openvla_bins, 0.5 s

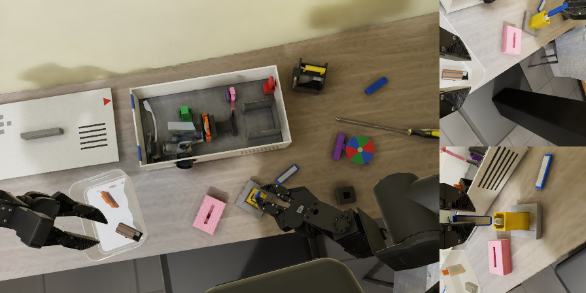R 95 112 832, -51 -16 85, -52 84 -15, 16. L -252 171 781, 60 36 71, -36 92 -16, 38. Camera 990, 0 -17 -99

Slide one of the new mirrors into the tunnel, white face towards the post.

128 130 139 128 128 128 0 128 128 128 128 128 128 91
